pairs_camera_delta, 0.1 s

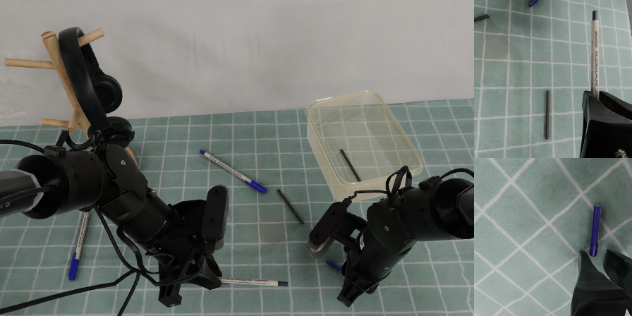R 193 192 632, 0 58 82, 63 -63 45, 20. L -35 166 547, 52 67 53, -8 66 -75, 8. Camera 641, -4 -60 -80

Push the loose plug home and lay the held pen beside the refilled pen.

R: position x=-4 y=-2 z=+1 rotation rx=+0.4 ry=-0.4 rz=+0.1 grip=-20 | L: position x=+0 y=+0 z=+0 grip=-8
